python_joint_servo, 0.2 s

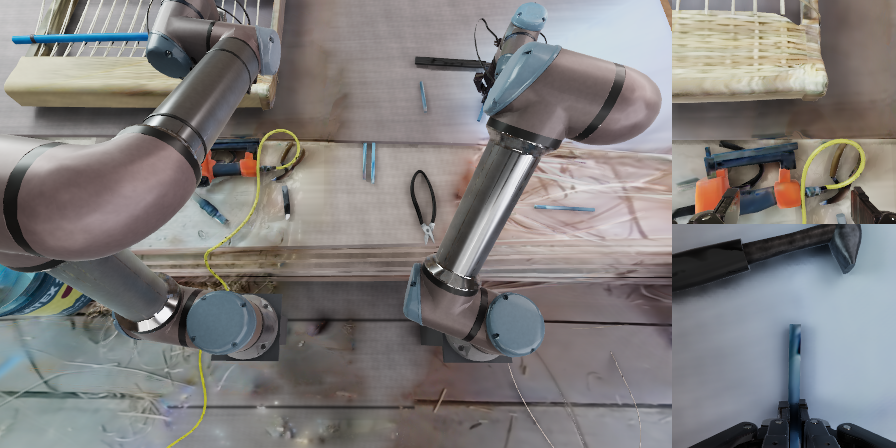R joints 69 -43 82 -131 -93 -178, 716 -421 35, 0 -5 -100, -38 -92 5, 9. L joints 81 -78 101 -115 -90 175, 569 331 250, 2 0 -100, -4 -100 -1, 87. Camera -35 57 999, 32 1 -95, 1 -100 0
right.servo_j([1.206, -0.753, 1.437, -2.281, -1.623, -3.103])
right.gripper.move(0.009)
left.servo_j([1.422, -1.362, 1.770, -2.011, -1.570, 3.047])
left.gripper.move(0.087)

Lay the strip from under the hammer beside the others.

right.servo_j([1.207, -0.822, 1.426, -2.199, -1.621, -3.108])
right.gripper.move(0.000)
